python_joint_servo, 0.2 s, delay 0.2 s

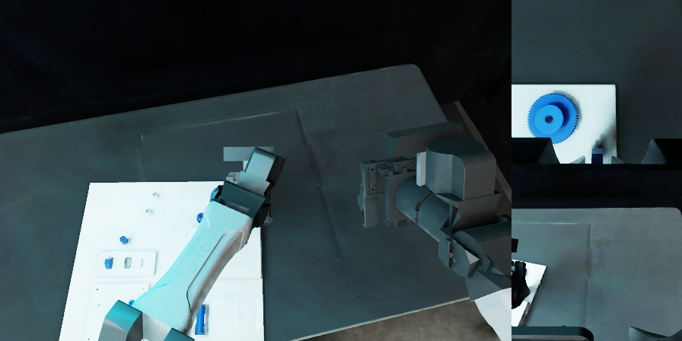R joints -1 73 70 -41 -1 0, 335 -253 218, 72 0 -69, -1 -100 -1, 73. L joints -38 131 107 -40 -12 -23, 419 -47 32, 47 -10 -88, -21 -98 1, 29. Camera 145 9 794, 44 -11 -89, -22 -98 1
right.servo_j([-0.016, 1.267, 1.229, -0.721, -0.011, 0.001])
right.gripper.move(0.073)
left.servo_j([-0.655, 2.293, 1.870, -0.691, -0.204, -0.397])
left.gripper.move(0.029)

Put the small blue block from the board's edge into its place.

left.servo_j([-0.655, 2.293, 1.873, -0.691, -0.205, -0.397])
left.gripper.move(0.000)
